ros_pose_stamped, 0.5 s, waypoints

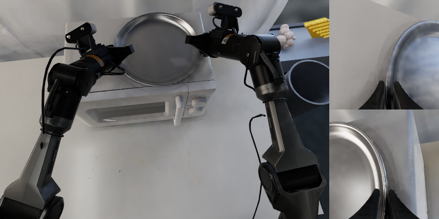R 580 -169 273, 63 34 -70, 2 -91 -42, 8. L 572 76 272, 71 -28 -64, 2 -91 41, 8. Camera 200 -29 785, 34 -3 -94, -10 -100 0
right_pose: {position: {x: 0.5795, y: -0.1690, z: 0.2731}, orientation: {x: -0.920, y: 0.061, z: -0.328, w: 0.206}}
right_gripper: {position: 0.0084}
left_pose: {position: {x: 0.5723, y: 0.0761, z: 0.2718}, orientation: {x: 0.902, y: 0.090, z: 0.375, w: 0.192}}
left_gripper: {position: 0.0082}

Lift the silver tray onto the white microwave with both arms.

right_pose: {position: {x: 0.5772, y: -0.1633, z: 0.2743}, orientation: {x: -0.921, y: 0.057, z: -0.324, w: 0.208}}
right_gripper: {position: 0.0338}
left_pose: {position: {x: 0.5722, y: 0.0752, z: 0.2710}, orientation: {x: 0.904, y: 0.092, z: 0.371, w: 0.192}}
left_gripper: {position: 0.0422}
